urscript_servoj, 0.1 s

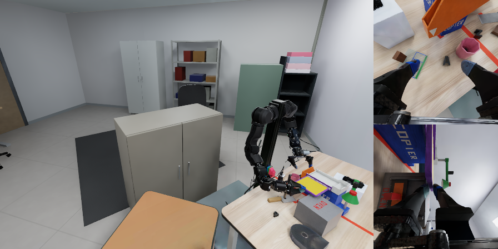R joints 5 18 5 45 -68 -38 62, 321 -142 134, 74 68 1, -1 -1 100, 8. L joints 23 -54 34 88 -32 -3 -14, 194 172 63, 66 -45 -60, -56 -83 0, 94. Camera 590 -1112 843, -76 52 -39, 56 83 0
servoj([0.0941, 0.3185, 0.0799, 0.7864, -1.1821, -0.6639, 1.0898]) # right
rq_move(234) # right
servoj([0.4089, -0.9339, 0.5873, 1.5418, -0.5520, -0.0519, -0.2466]) # left
rq_move(3) # left

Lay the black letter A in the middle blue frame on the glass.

servoj([0.0890, 0.3179, 0.0814, 0.7865, -1.1833, -0.6630, 1.0852]) # right
rq_move(255) # right
servoj([0.3808, -0.8876, 0.6187, 1.4889, -0.5000, -0.0635, -0.2838]) # left
rq_move(1) # left
